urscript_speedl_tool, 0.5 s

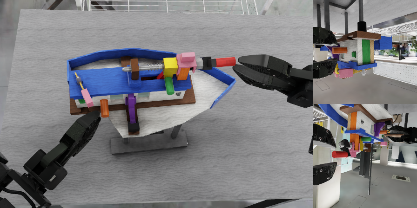R 213 548 334, -96 -6 29, 3 -99 -13, 32. L -74 658 254, 62 -3 79, -1 -100 -4, 28. Camera 867, 8 91 40, 100 -8 0

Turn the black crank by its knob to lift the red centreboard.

speedl(in_tool([-0.013, 0.002, -0.057, 0.00, 0.00, 0.00]), a=5) # right
rq_move(172) # right
speedl(in_tool([-0.001, 0.005, -0.058, 0.00, 0.00, 0.00]), a=5) # left
rq_move(185) # left
